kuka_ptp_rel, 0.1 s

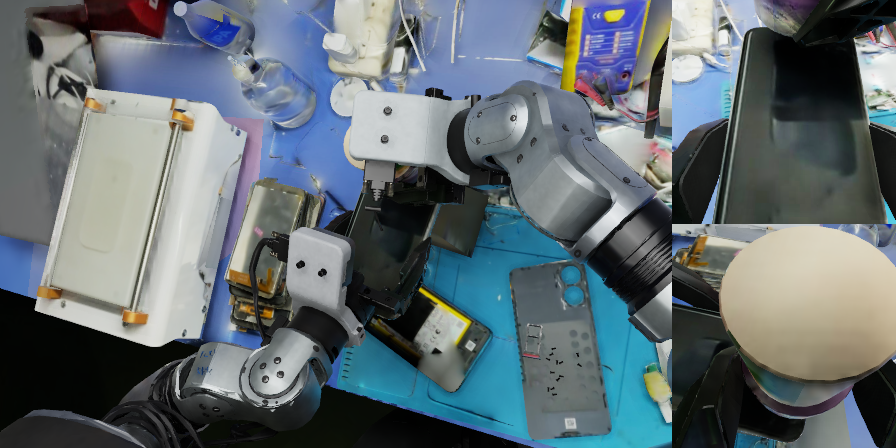R joints -72 -44 48 3 40 30 52, 302 23 156, 3 81 -59, 100 -3 1, 51. L joints -25 39 -41 -51 -73 41 73, 240 39 118, 81 -24 -54, -28 -96 1, 74. Camera 170 -197 718, 12 43 -90, 10 -90 -42

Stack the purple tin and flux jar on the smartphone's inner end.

R: PTP_REL {A1 0.86, A2 0.12, A3 0.26, A4 0.17, A5 -0.39, A6 -0.88, A7 -0.27}
R: GRIP(11.3)
L: GRIP(33.0)
